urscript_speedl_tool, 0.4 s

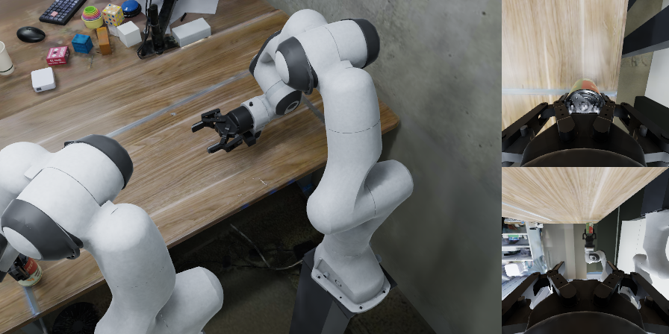R -144 1084 882, -84 0 -54, 54 0 -84, 85. L -602 1177 539, 1 100 0, 54 0 -84, 62. Camera 1264, 0 81 59, 100 0 0

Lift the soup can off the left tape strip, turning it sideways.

speedl(in_tool([0.000, 0.000, 0.000, 0.00, 0.00, 0.00]), a=5) # right
rq_move(0) # right
speedl(in_tool([0.198, -0.024, -0.117, 0.01, 0.70, -0.01]), a=5) # left
rq_move(189) # left
